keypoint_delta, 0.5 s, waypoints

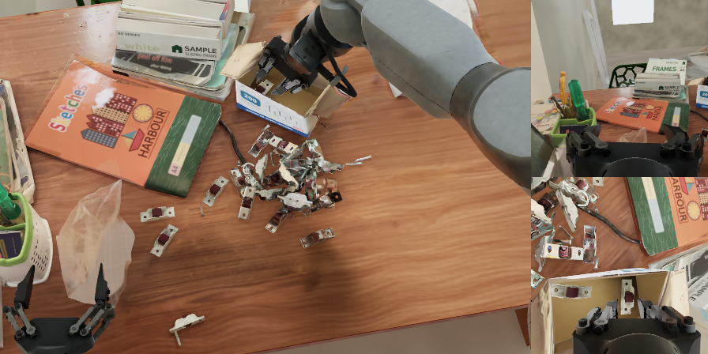R 2 974 613, -38 91 16, -76 -40 51, 30. L -263 860 257, -4 27 96, 100 4 4, 89. Camera 1006, 0 91 41, 100 0 0

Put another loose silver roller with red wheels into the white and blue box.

R486422478497498495503503492
